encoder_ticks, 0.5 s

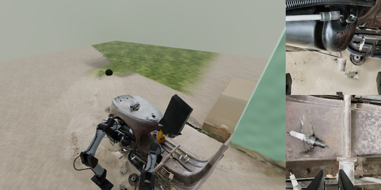R joints 22 95 74 -39 17 25, 398 -117 151, 56 -8 -83, -13 -99 1, 17. L joints 13 76 98 -84 7 12, 272 273 309, 48 -1 -88, -1 -100 1, 98. Camera -298 -414 1273, 71 48 -51, 56 -83 0
2304,3123,2894,1600,2242,2335,17,2199,2915,3161,1095,2127,2185,98

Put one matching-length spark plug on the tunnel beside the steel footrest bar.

2416,3104,2772,1650,2133,2200,35,2199,2915,3161,1095,2127,2185,98
